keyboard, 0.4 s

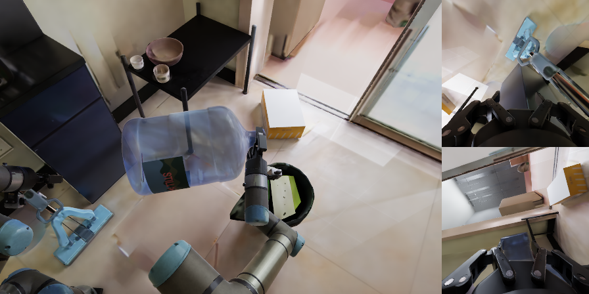R 128 778 571, 5 -10 99, -22 97 11, 69. L -620 856 428, 1 89 45, -100 0 3, 88. Camera 1278, 0 83 55, 100 0 0

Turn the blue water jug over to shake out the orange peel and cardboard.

R> d58 f19 s46 i3 e7 j20 x43
